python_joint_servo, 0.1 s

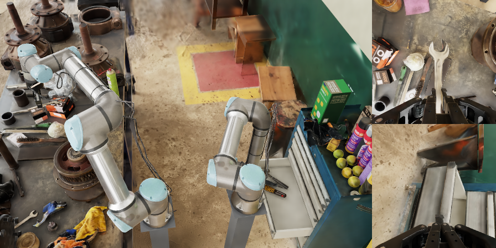R joints 64 -4 109 -67 129 -64, 362 -435 279, 27 -84 -48, 16 -45 88, 0. L joints 122 -63 58 -87 -82 -72, 497 727 991, -4 13 -99, -97 -24 1, 13. Camera -790 202 2138, 67 -10 -73, -15 -99 0
right.servo_j([1.118, -0.062, 1.902, -1.174, 2.257, -1.115])
right.gripper.move(0.000)
left.servo_j([2.124, -1.105, 1.018, -1.517, -1.436, -1.248])
left.gripper.move(0.013)

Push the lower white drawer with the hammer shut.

right.servo_j([1.030, -0.068, 1.916, -1.229, 2.189, -1.182])
left.gripper.move(0.000)
